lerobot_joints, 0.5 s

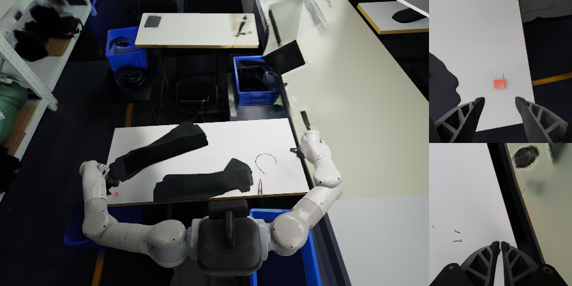R joints -3 -37 -28 -47 121 54 -11, 511 -492 47, 20 -6 -98, -28 -96 0, 5. L joints 33 -15 -26 -56 15 -33 -74, 365 616 74, 1 6 -100, -97 22 1, 40. Camera -155 39 1271, 55 -1 -83, -6 -100 -2
{"right_j1.pos": -2.7, "right_j2.pos": -37.4, "right_j3.pos": -27.6, "right_j4.pos": -47.2, "right_j5.pos": 120.9, "right_j6.pos": 53.7, "right_j7.pos": -11.3, "right_grip.pos": 6, "left_j1.pos": 33.3, "left_j2.pos": -15.1, "left_j3.pos": -26.2, "left_j4.pos": -55.5, "left_j5.pos": 15.0, "left_j6.pos": -32.5, "left_j7.pos": -74.1, "left_grip.pos": 49}

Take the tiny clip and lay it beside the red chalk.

{"right_j1.pos": -2.5, "right_j2.pos": -37.4, "right_j3.pos": -27.6, "right_j4.pos": -47.0, "right_j5.pos": 120.8, "right_j6.pos": 53.8, "right_j7.pos": -10.9, "right_grip.pos": 2, "left_j1.pos": 33.3, "left_j2.pos": -15.5, "left_j3.pos": -26.3, "left_j4.pos": -56.4, "left_j5.pos": 13.9, "left_j6.pos": -32.6, "left_j7.pos": -73.3, "left_grip.pos": 49}
